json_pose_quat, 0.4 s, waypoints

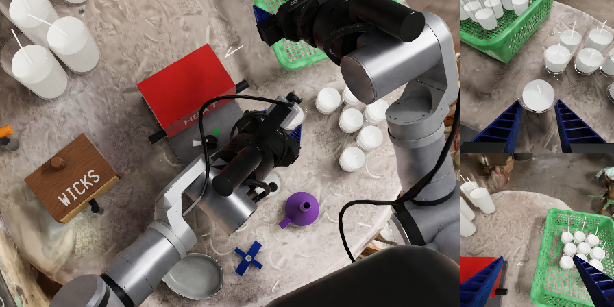R 536 -222 254, 80 13 -59, 16 -99 0, 103. L 385 -184 40, 35 -72 -60, -90 -44 0, 46. Camera 184 30 1044, 18 -8 -98, -41 -91 0
{"right": {"position": [0.536, -0.222, 0.254], "rotation": [0.036, -0.889, -0.073, -0.450], "gripper": 0.103}, "left": {"position": [0.385, -0.184, 0.040], "rotation": [0.235, 0.759, -0.476, 0.378], "gripper": 0.046}}

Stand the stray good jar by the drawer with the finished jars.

{"left": {"position": [0.385, -0.184, 0.037], "rotation": [0.237, 0.759, -0.475, 0.377], "gripper": 0.000}}
